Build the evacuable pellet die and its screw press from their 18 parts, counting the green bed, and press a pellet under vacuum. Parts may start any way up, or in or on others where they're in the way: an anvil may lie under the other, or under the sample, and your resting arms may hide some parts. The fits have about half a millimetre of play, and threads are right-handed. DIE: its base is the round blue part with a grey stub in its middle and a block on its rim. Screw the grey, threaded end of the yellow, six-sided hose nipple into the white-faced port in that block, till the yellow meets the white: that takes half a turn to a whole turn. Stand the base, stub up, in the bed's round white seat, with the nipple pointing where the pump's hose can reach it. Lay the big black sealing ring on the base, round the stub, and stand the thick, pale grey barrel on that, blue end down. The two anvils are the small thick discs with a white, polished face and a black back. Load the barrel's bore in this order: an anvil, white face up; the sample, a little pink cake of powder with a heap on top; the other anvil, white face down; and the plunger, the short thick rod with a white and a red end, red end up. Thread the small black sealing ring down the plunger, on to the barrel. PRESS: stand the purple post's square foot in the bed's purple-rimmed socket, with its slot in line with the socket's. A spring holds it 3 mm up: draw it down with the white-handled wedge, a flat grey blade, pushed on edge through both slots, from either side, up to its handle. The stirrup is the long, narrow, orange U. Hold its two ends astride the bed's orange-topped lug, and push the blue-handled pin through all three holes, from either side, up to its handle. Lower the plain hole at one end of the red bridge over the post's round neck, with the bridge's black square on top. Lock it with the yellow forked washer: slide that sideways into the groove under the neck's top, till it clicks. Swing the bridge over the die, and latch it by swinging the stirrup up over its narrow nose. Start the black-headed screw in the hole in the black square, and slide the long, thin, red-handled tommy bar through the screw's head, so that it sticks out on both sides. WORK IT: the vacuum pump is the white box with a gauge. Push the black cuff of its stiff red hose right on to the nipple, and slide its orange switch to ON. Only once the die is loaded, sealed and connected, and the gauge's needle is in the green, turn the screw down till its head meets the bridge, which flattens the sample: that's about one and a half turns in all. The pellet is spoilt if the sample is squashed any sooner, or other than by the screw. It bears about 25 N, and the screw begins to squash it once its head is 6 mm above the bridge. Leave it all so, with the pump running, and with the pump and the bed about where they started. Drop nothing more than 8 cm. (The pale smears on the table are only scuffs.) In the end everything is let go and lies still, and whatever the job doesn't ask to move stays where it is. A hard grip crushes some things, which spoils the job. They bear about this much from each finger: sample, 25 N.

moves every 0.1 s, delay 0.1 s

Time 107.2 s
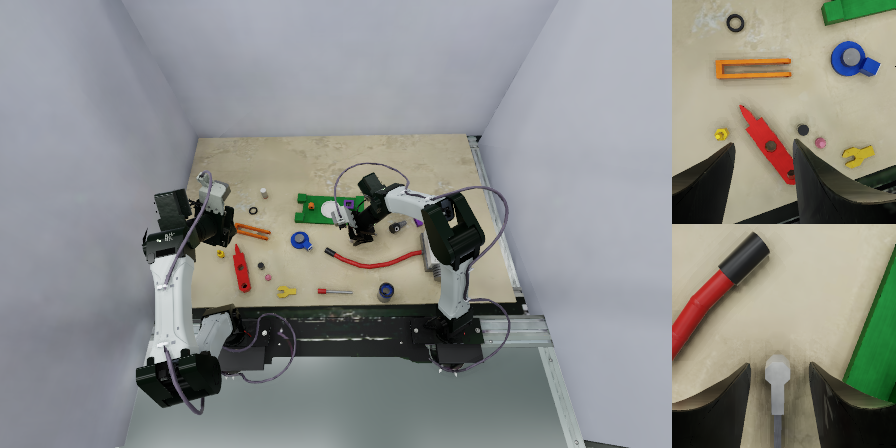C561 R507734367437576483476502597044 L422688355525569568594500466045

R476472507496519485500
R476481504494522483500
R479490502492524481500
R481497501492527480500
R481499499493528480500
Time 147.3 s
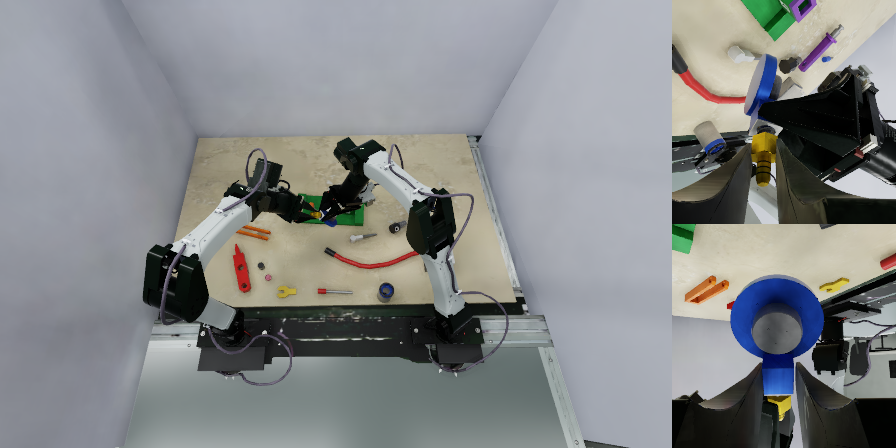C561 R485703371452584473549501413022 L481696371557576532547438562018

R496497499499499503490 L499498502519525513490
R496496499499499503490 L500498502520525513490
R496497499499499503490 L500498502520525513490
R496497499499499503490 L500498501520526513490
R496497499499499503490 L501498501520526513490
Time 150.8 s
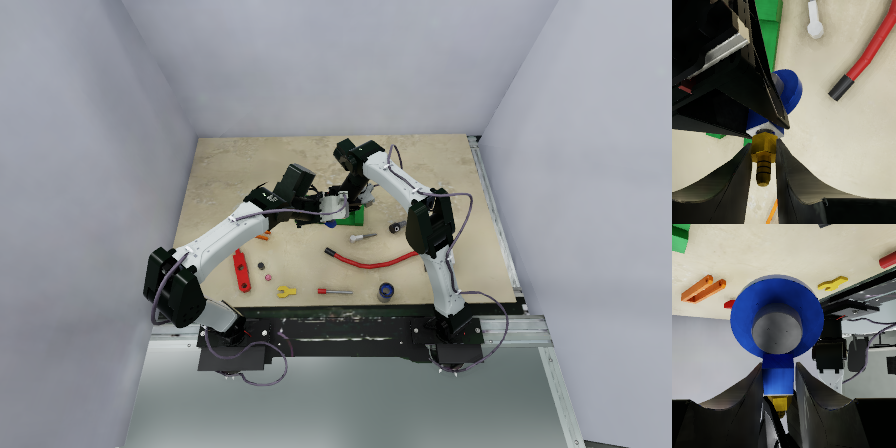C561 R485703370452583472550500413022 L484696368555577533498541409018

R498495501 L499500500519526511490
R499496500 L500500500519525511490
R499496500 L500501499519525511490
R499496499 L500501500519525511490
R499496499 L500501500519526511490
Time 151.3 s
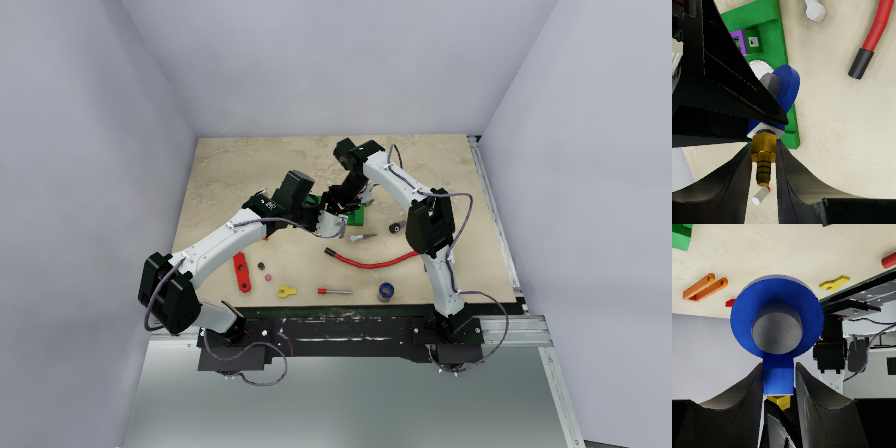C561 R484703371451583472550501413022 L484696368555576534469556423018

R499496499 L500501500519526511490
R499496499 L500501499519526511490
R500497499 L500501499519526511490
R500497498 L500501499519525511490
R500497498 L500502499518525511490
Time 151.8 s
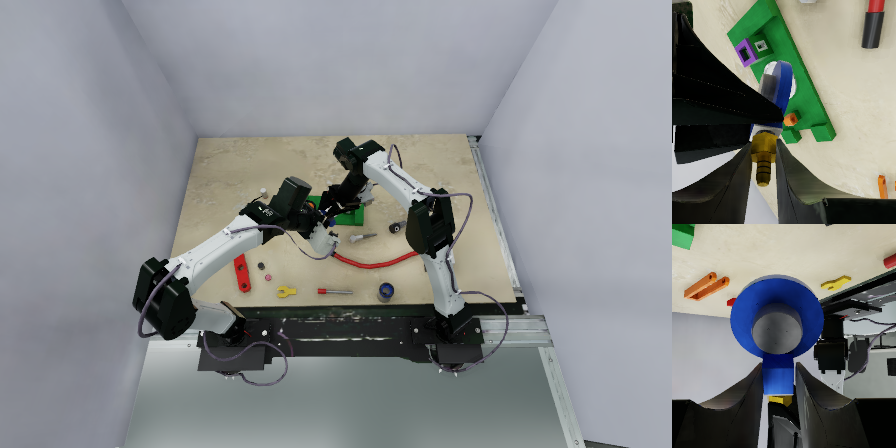C561 R484703371451583473550501413022 L483696368555576534443564449018

R500497498 L500502499518526511490
R500497498 L500501499513520508490
R500497498 L501501499508514505490
R500497498 L501501499504508502490
R500497498 L501501499502505501490
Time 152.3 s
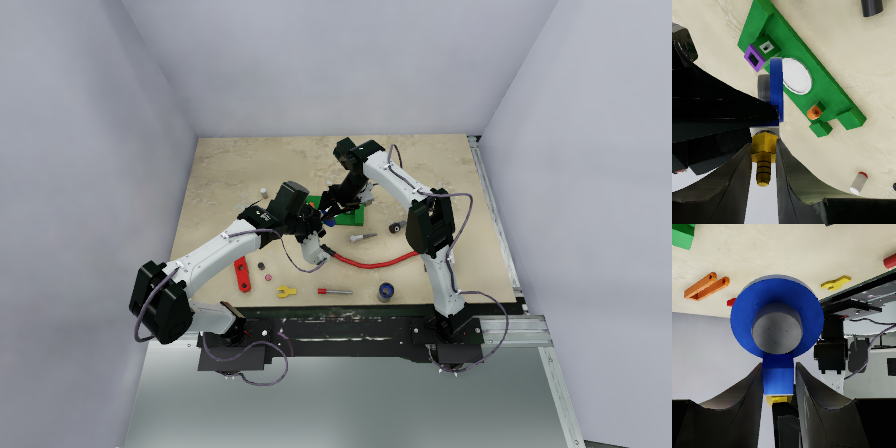C561 R484703371451583473550501413022 L483697368555576535429564470019

R500497498 L500501499501504500490
R500498498 L500501499501503500490
R500498498 L500501499501503500490
R500498498
R499499498
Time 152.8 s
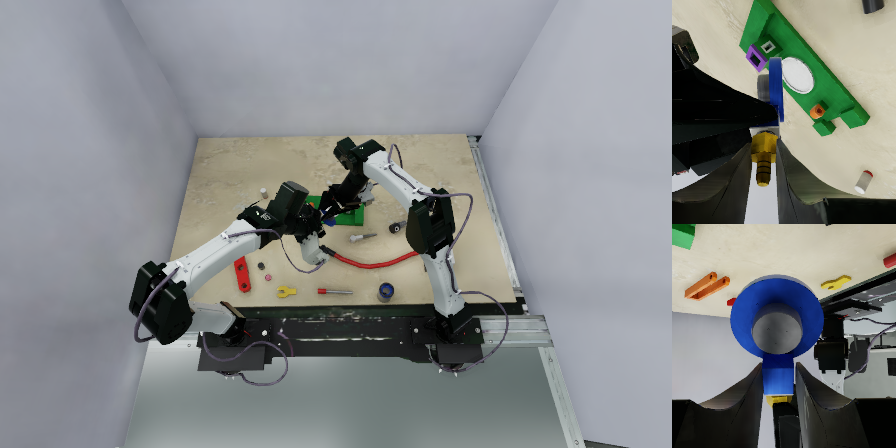C561 R484702371451583473550501413022 L483696368555576535429564472019

R499498498
R499498498
R499498498
R499499498
R499499498 L500502499
R500499498 L500501499500501500514
R499499498 L500501500500500500514
R499499498 L500501500500500500512
R505507502501501496490 L501499499
R505508504502501495490 L502499498
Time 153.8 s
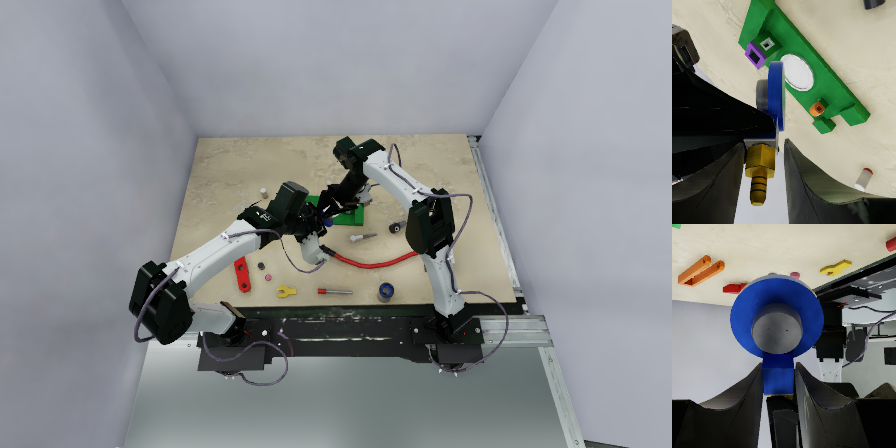C561 R483700369447579470551501414022 L483697368554576536429564472031

R506509504503501495490 L502500497
R506509505503501495490 L502499498
R506509504503501495490 L502499498
R506509504503501495490 L502499498
R506509504503501495490 L502500498
R506509504503501495490 L502499497
R506509504503501495490 L502499498
R505509504503501495490 L502499498
R505509504503501495490 L502499498
R505509504502501495490 L502499498
R506509504502501495490 L495490494501501499500
R506509504502501495490 L487480490502500498500
R505509504502501495490 L481475488499494495500
R506509505503501495490 L476472487496488492500
R510511509503502494490 L477480491491482490500
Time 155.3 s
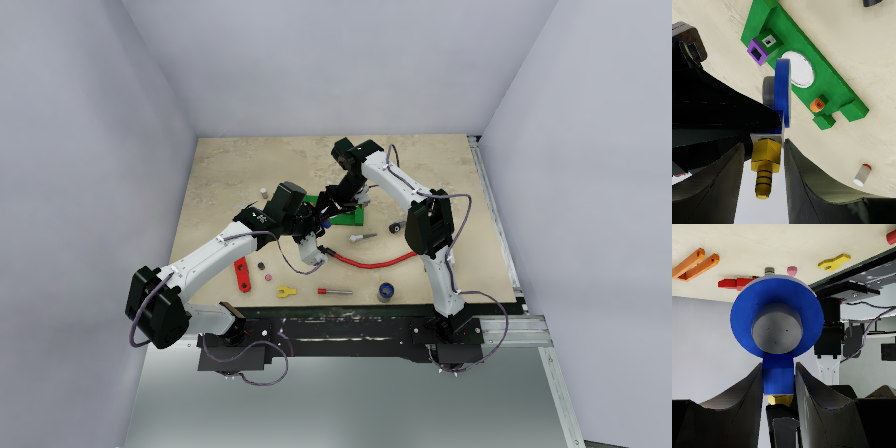C561 R481699367446578468552501415022 L481693366555575537431566470031

R512513512504503493490 L481488495487479489500
R513513513504503493490 L483494498484477488500
R513512513504503493490 L485494500484476488500
R513512512504503493490 L486492500484475487500
R513513513504503493490 L485493500483474487500
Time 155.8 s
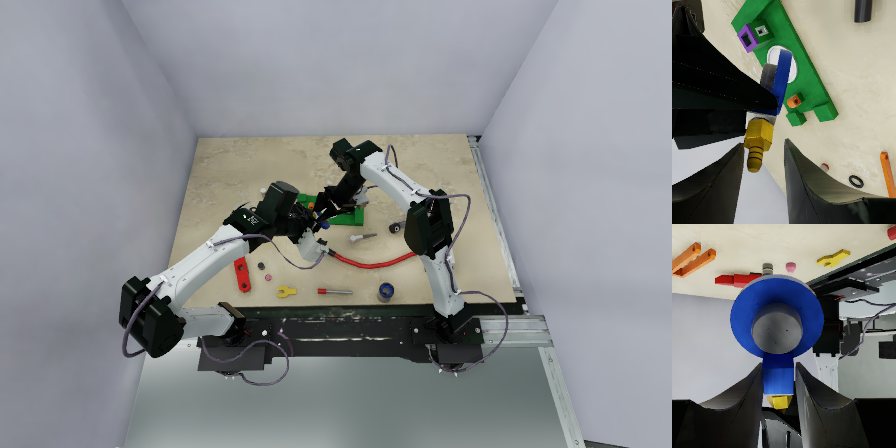C561 R480699367446577467553501415022 L477692365555574538448566446031

R514513513504503492490 L484494500482474487500
R515513514504504492490 L484495500481473488500
R515513514504504492490 L486495499481474488500
R515513514504504492490 L489493498482474487500
R515513514504504492490 L489493497482474487500
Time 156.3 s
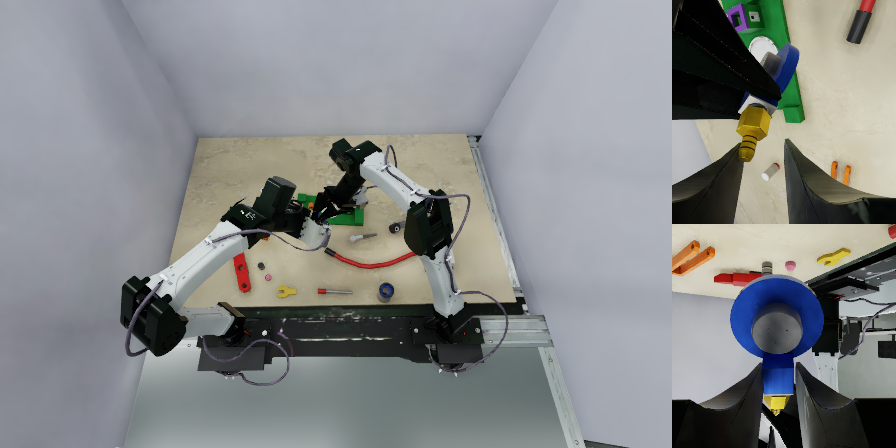C561 R480699367446577467553501415022 L474692365554575539475558422031

R515513514504504492490 L489494496482474487500
R515513514504504492490 L490493496482475487500
R514513513504503492490 L492491497483475487500
R513513511504503493490 L493488498484475486500
R511512509504502493490 L495487498484475486500
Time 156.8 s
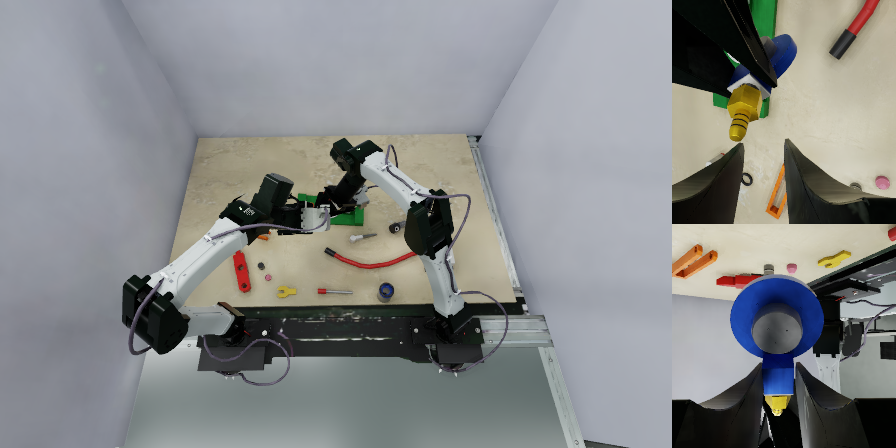C561 R481699368446578469552501414022 L472694363552576538506541409031

R509511506503501494490 L495487498484475485500
R508510504503501494490 L496487498484475486500
R508510504503501494490 L497487498485475486500
R507510504503500495490 L497486498485475486500
R507510504502500495490 L498485498485475485500
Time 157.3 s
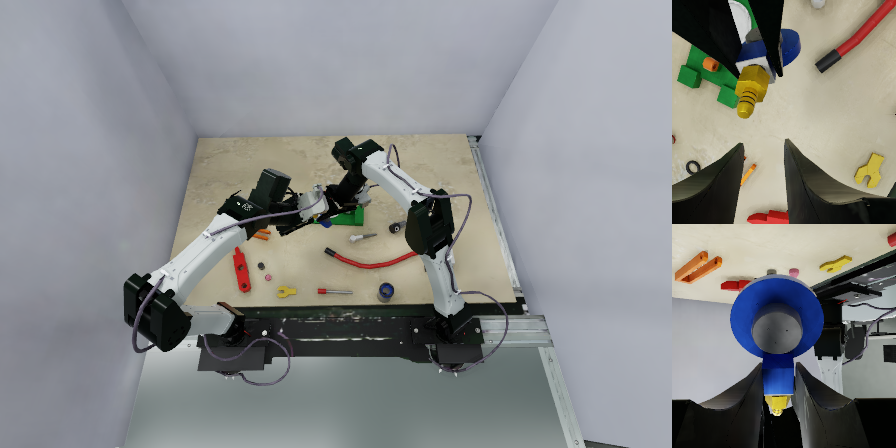C561 R482700369447579469551501414022 L471694362552577538535521409031

R507509504502500495490 L498485499485475485500
R507509503502500495490 L499484500485475485500
R506509504503500495490 L499484500485475486500
R507509504503501495490 L499483500485475486500
R507509504503500495490 L500483500485475486500
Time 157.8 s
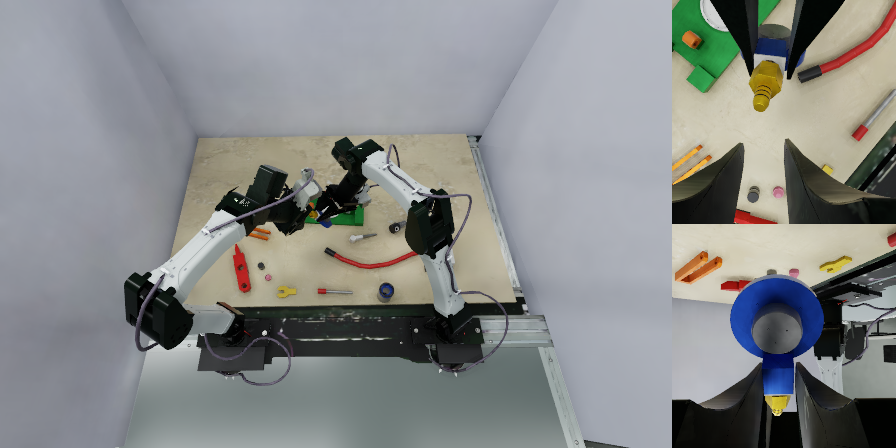C561 R482700369447579469551501414022 L471693361551577538561498421031

R507509504503500495490 L500482500485475486500
R507509503502500495490 L500482500485475486500
R507509504503500495490 L500482501485475486500
R507509504503500495490 L500481501486475485500
R507509504503500495490 L501481502486475486500
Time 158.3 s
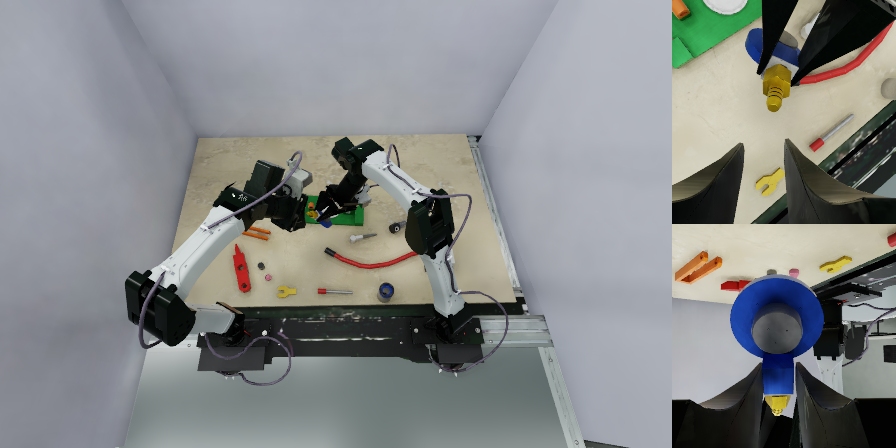C561 R482700369447579469551501414022 L471691361551577538579476444031

R506509504503500495490 L501481502486475486500
R507509504503500495490 L501479504486475486500
R506508504502500496490 L501479504486475486500
R505508503502500496490 L500479505486474486500
R505507503502500496490 L501479505486475486500
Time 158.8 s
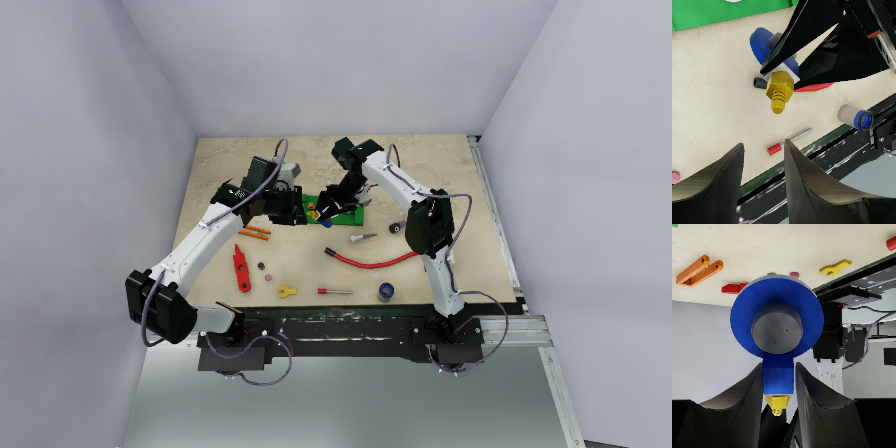C561 R482700369448580470551501414022 L473689361551577538586457473031

R505507503502500496490 L500479506486475486500
R505507503502500496490 L500479507486475486500
R505507503502500497490 L499479507486476486500
R505507503502500497490 L499479506487477487500
R505507503501500497490 L501484508489480489500
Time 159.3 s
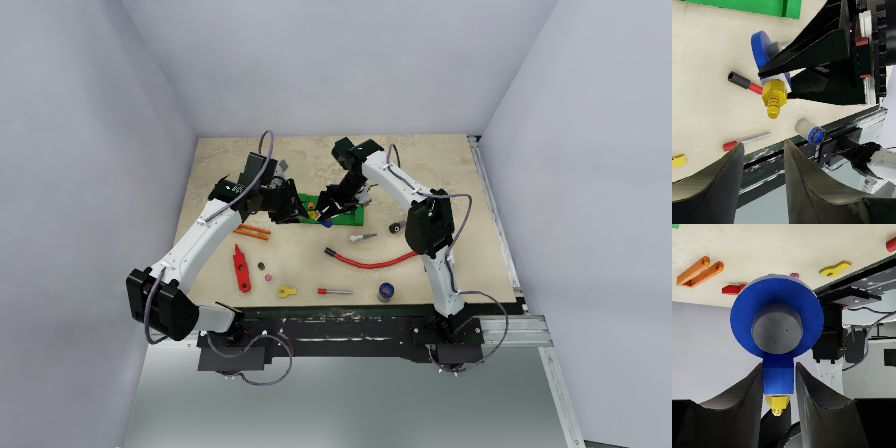C561 R482700369448580470551501414022 L473686363551577538582443506031

R505507502501500497490 L504488509491483490500
R505507502501500497490 L505494510494488493500
R505507503501500497490 L506496510497492495500
R505507503501500497490 L505495511500495496500
R505507503501500497490 L504495510502496497500
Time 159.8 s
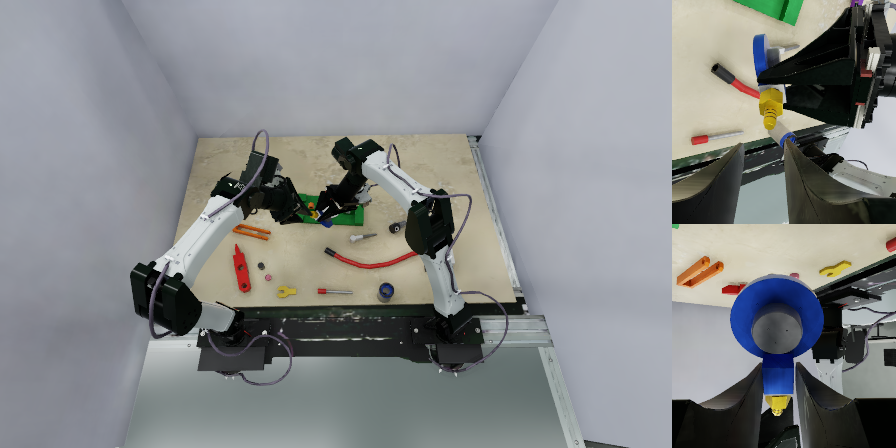C561 R482700369448580470551501414022 L475688364550579536576440524031

R505507503501500497490 L504496509503497498500
R505507503501500497490 L503496507503498498500
R504506502501500497490 L502498507
R503506501501500497490 L501500506
R502505500 L501501505
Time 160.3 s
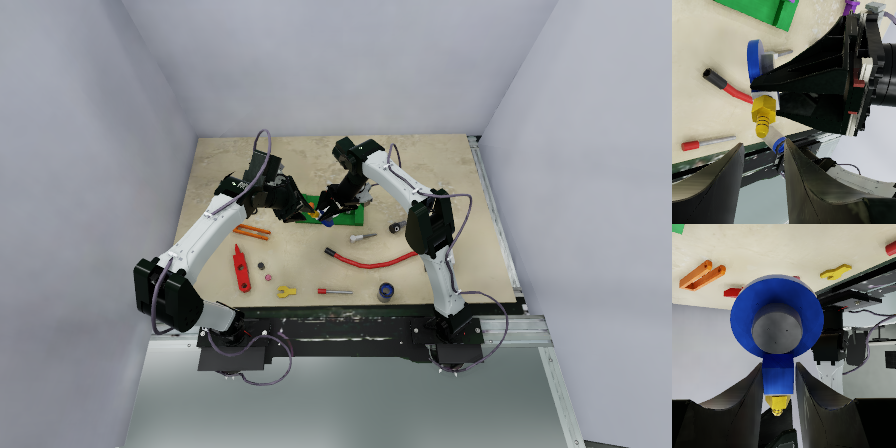C561 R483701370449581471550501414022 L477688366551578537575439525031

R501504499 L501500505
R501503499 L500498504
R501503499 L499497504
R501503499 L498497504
R500503499 L498497503
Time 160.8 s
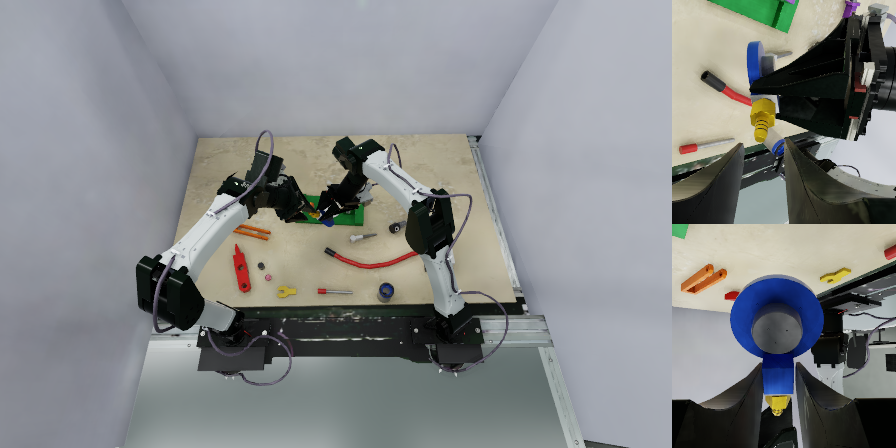C561 R483701370450582472550501414022 L478689367552577537575438525031

R500503499 L498497503
R500503499 L498497503
R500503499 L498497503
R500503499 L497497502
R500502499 L497497502
R500502499 L497497502
R500502499 L497496503
R501502499 L497496503
R501502499 L498496503
R501502499 L498498503501499499500
R500502499 L498499504500500498500
R501502499 L498500504499500497500
R501502499 L498501505499500496500
R501502499 L499501504499500496500
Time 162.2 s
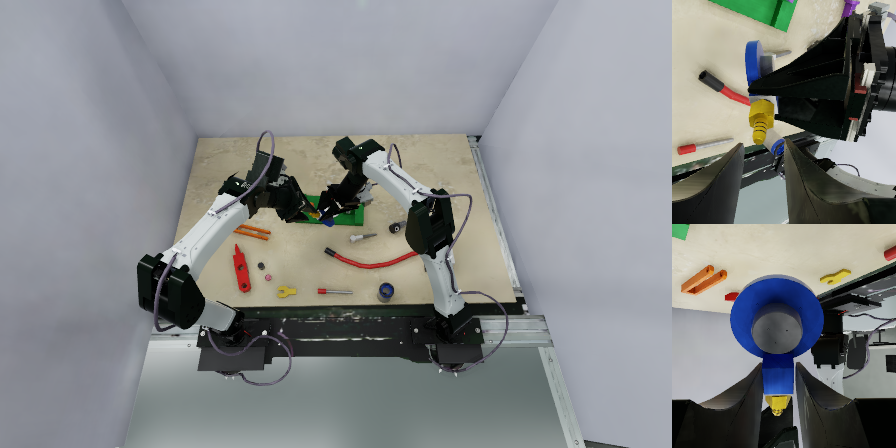C561 R483701370450582472550501414022 L479690367553577535574438525031

R500502499 L498500504500500496500
R500502499 L498499504500500496500
R500502499 L498498504500500497500
R501502499 L498498504
R501502500 L498497504
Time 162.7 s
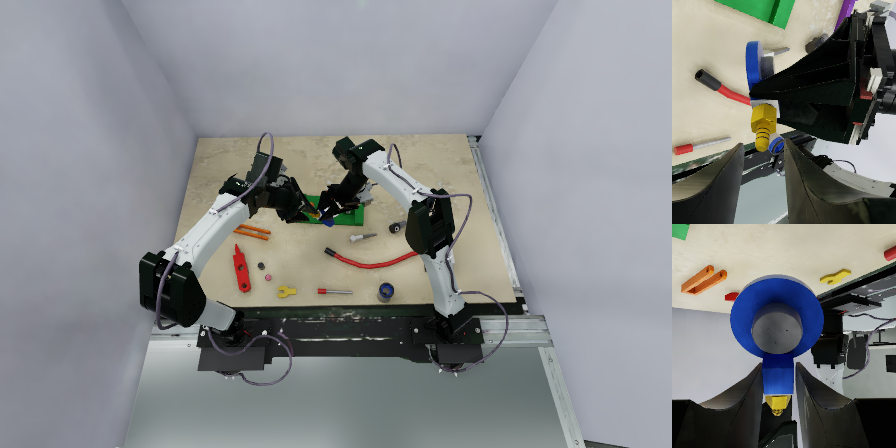C561 R483701370450582472550501414022 L479691367555576534572436526031

R501502500 L497496503
R501502499 L497496503
R500502499 L497496503
R500502499 L497496503
R500502499 L497496503
L497496503
R501502499 L497496503
L498496502
R501502500 L499497501
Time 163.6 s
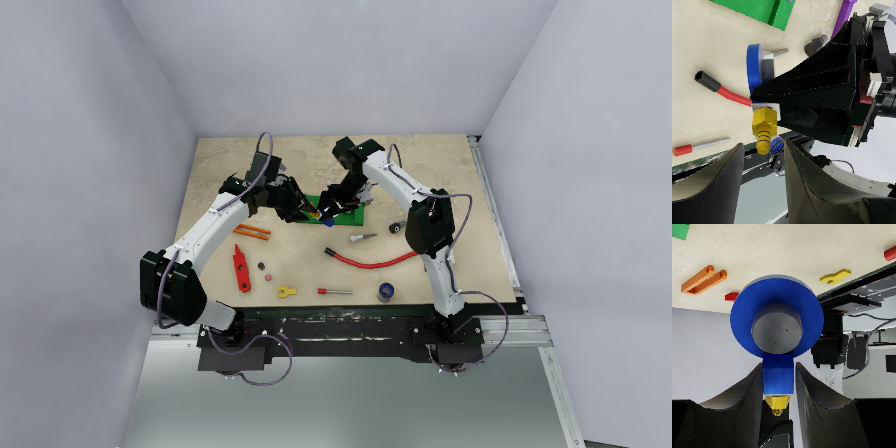C561 R483701370450582472550501414022 L478691368556576534572436527031

L500497500
L500497500
L500497500
L500497500
L500497500
L500497500
L500497500
L500497500
L500497500
L501500502
L502503503500500500500
L503504504
L504506504499500500500
L504508504498500500500
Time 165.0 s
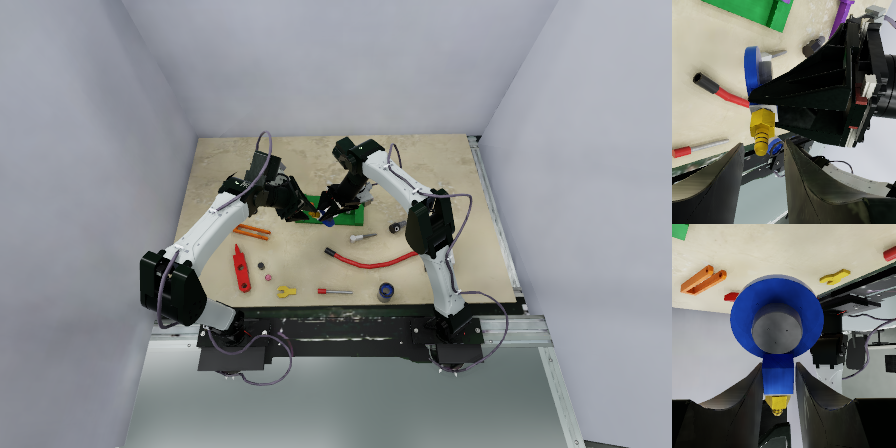C561 R483701370450582472551501414022 L478691369556575535571435526031

L504510505497500500500
L504511505496499501500
L503511504496499501500
L503508504497499501500
L503506503
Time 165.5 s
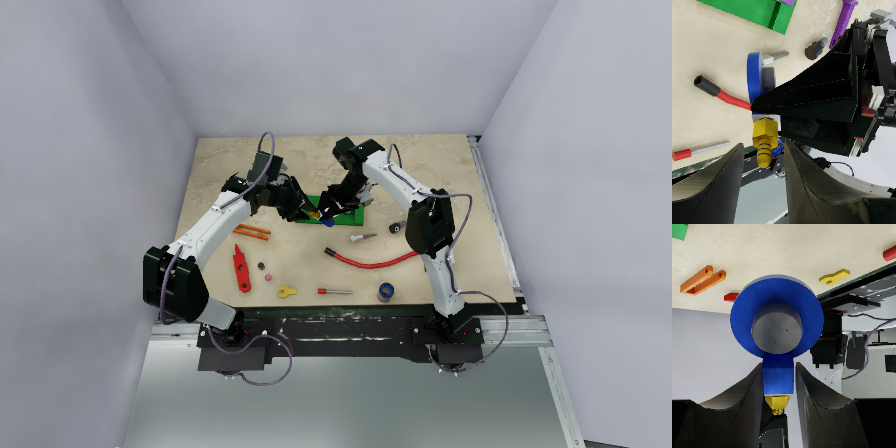C561 R483701370450582472551501414022 L479693369556576533572436527031

L503504503
L503504503
L502504503
L502504503
L502504503
L503504503
L503504503
L502503503
L502501502
L502500502
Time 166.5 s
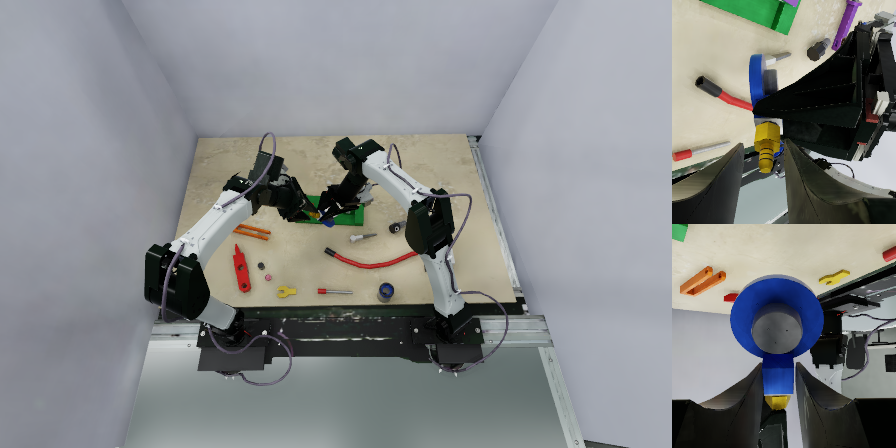C561 R483702370450582471551501414022 L479694370556577532572436528031

L502500502
L502500502
L502501502
L502500502
L502500502
L502501502
L502500502
L502501502
L503502502
L504503502499500500500
L505504502
L506505502
L506504501
L506503501499501499500
L504503500
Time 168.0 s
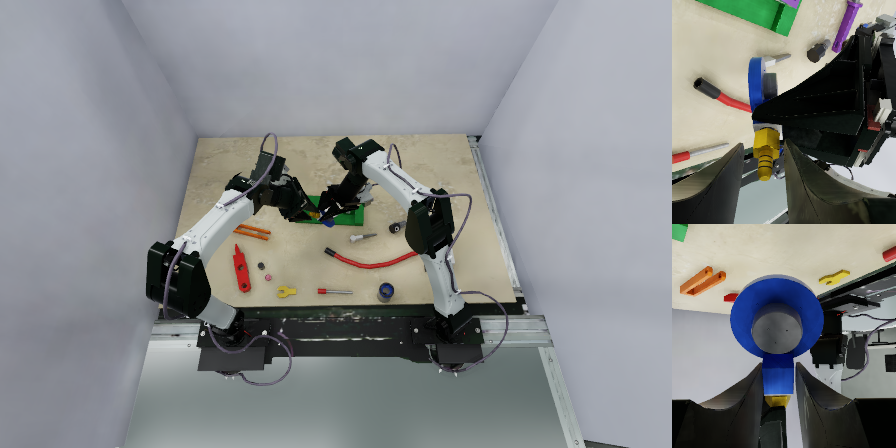C561 R483702370450582471551501414022 L480695370556577532571436528031

L503503500
L503502500
L503502500
L503502500
L502502500
L502501499
L502501499
L502500499
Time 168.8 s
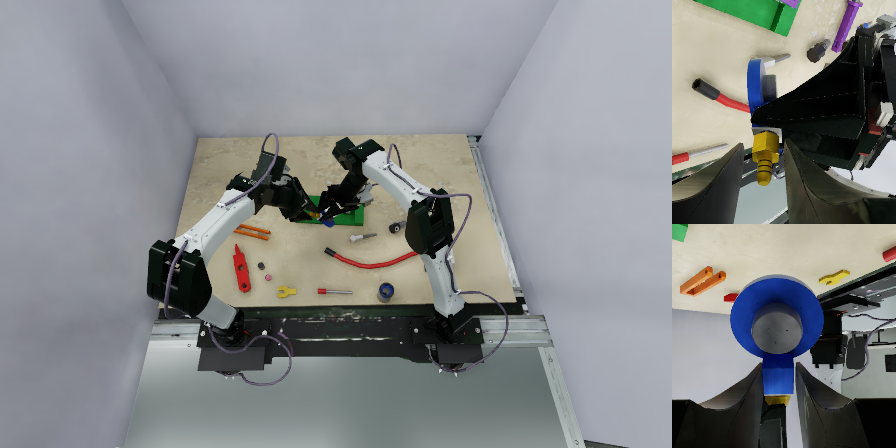C561 R483702370450582471551501414022 L480696370556577531571436529031

L502500499
L502500499
L502500499
L502500499
L502500499
hold
L501500500500500500477
L501500500500500500477
L500500500500500500483
L500500500500500500490
L500500500500500500490
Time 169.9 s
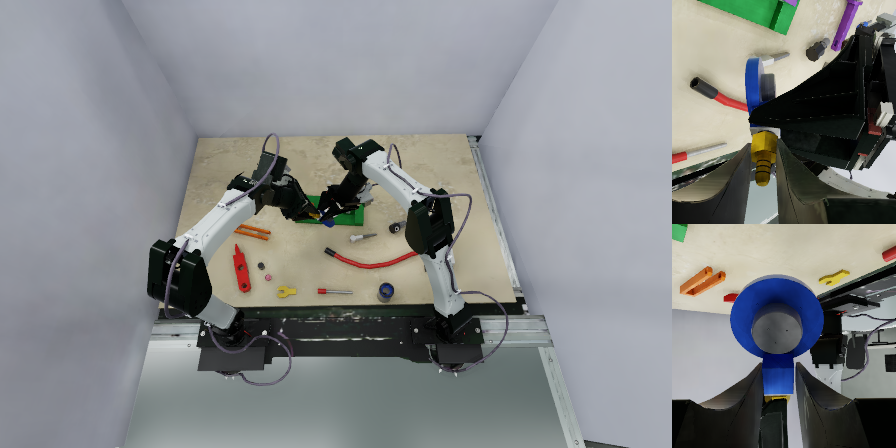C561 R483702370450582471551501414022 L481696370556577531571436529019

L500500500500500500490
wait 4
L500501501505506503490
L501502502509511507490
L502501502513517509490
L501501502516520511490
R498499500 L500500501517522512490
R497499499 L499500500518523512490
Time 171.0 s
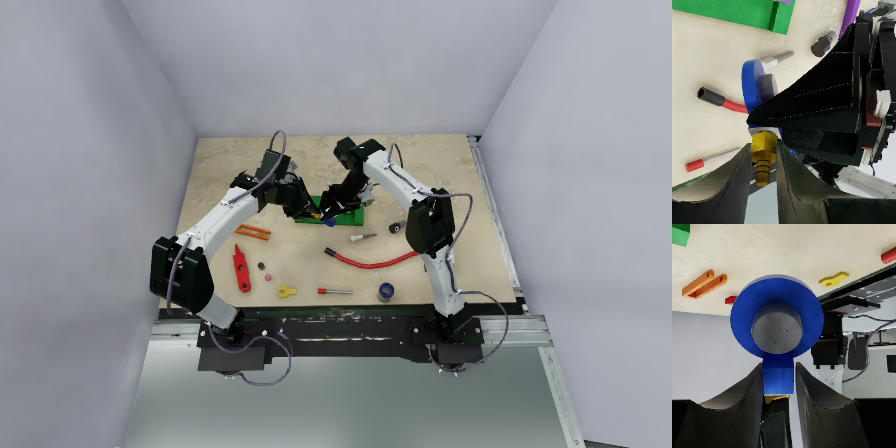C561 R484702370451582472550500413022 L482696371556577531578439510019

R497499499 L499500500518523512490
R497499499 L499501499518524512490
R497499499 L499500499518524512490
R497499499 L498501499518524512490
R497499499 L498500499518524512490
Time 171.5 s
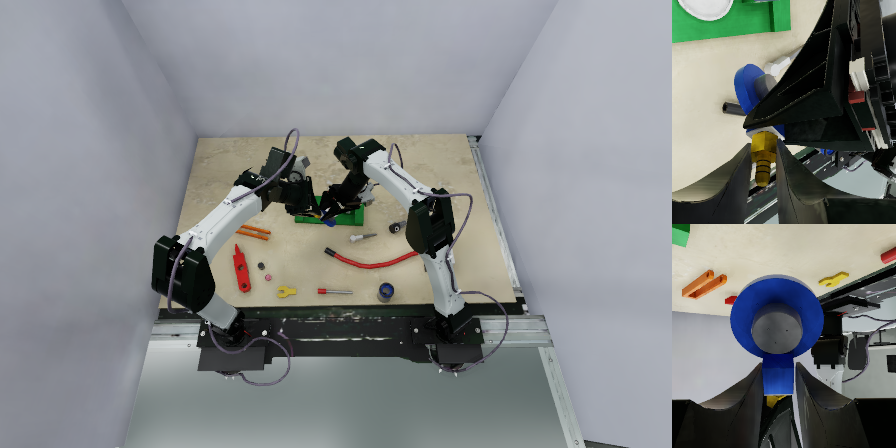C561 R484702370451582472550500413022 L483695371556577531583449477019

R497499499 L499500499518524512490
R497499499 L499500499518524513490
R497499499 L499500499517523513490
R498499499 L498501499517523513490
R498499498 L498501499517523512490
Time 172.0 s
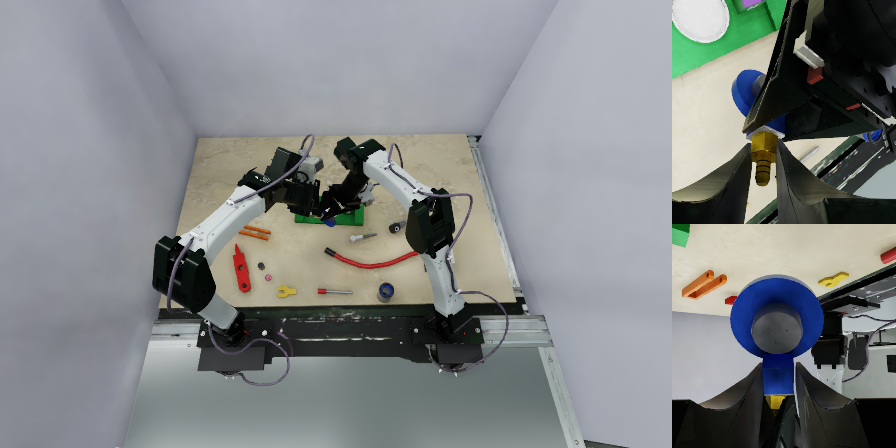C561 R484702370451582471550500413022 L483695371555577532578466447019

R498499498 L498500499518524512490
R498498499 L498500499518524512490
R497497499 L498499499518524512490
R497496500 L498498499519523512490
R497496499 L497498499519523512490
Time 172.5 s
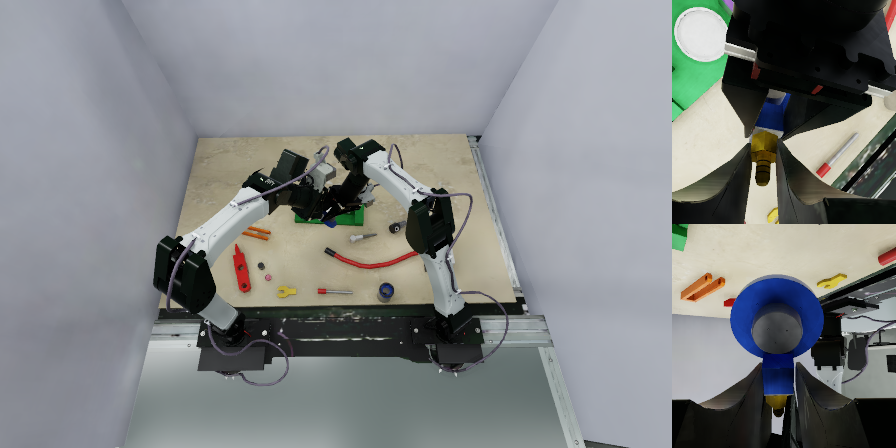C561 R485703370452583471550499413022 L484696370555578531563486423019

R497495499 L497497499519523512490
R496495499 L497497498519523511490
R496495499 L497497498520524511490
R496495499 L496497498520524511490
R496495499 L496497498521524511490
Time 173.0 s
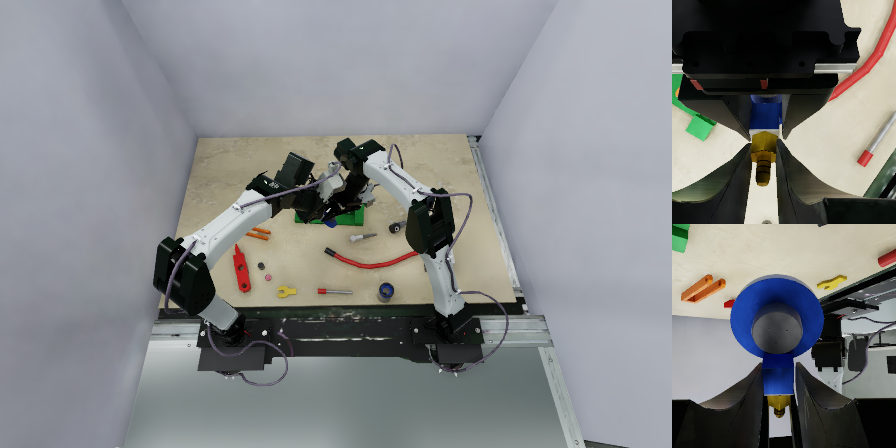C561 R485703370452583471550499413022 L485696370554579530541507409018

R496495499 L497498498521524511490
R497495499 L497498499521524511490
R497496499 L497498498521524511490
R497496499 L497498498521525511490
R497496499 L497498498521525511490
